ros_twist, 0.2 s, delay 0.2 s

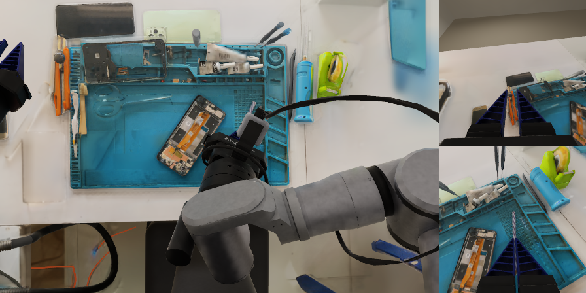R 322 -73 27, 59 -22 -78, -40 -91 -4, 5. L 438 292 201, 81 -12 -57, -14 -99 0, 22. Camera 290 12 699, 0 -6 -100, 1 -100 6

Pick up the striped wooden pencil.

right_twist: {linear: {x: 0.001, y: -0.002, z: 0.002}, angular: {x: 0.01, y: 0.00, z: -0.01}}
right_gripper: {position: 0.000}
left_twist: {linear: {x: 0.000, y: 0.000, z: 0.000}, angular: {x: 0.00, y: 0.00, z: 0.00}}
left_gripper: {position: 0.023}
